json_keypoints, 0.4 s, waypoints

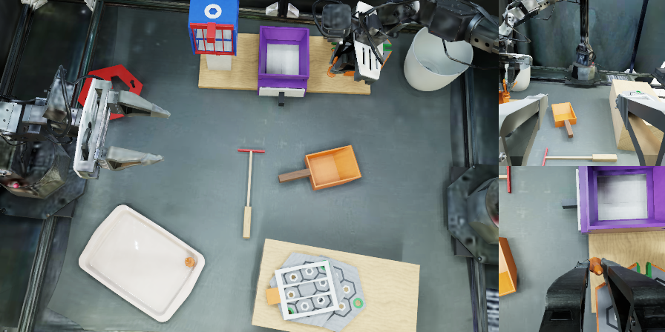R 249 -111 117, -3 48 -88, 100 5 -1, 8. L 9 177 272, 2 -100 -3, -100 -2 6, 65. Camera -225 24 916, 29 2 -96, 10 -99 1
{"right": {"points": [252.8, -168.6, 222.3, 235.1, -112.2, 117.0, 262.9, -110.7, 116.8]}, "left": {"points": [6.4, 297.2, 275.8, -33.9, 176.4, 274.5, 51.1, 178.1, 269.0]}}

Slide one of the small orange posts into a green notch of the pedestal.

{"right": {"points": [289.0, -146.3, 228.2, 276.5, -87.5, 123.8, 296.4, -86.4, 124.0]}, "left": {"points": [6.4, 297.1, 276.0, -33.9, 176.4, 274.8, 51.1, 178.1, 269.3]}}
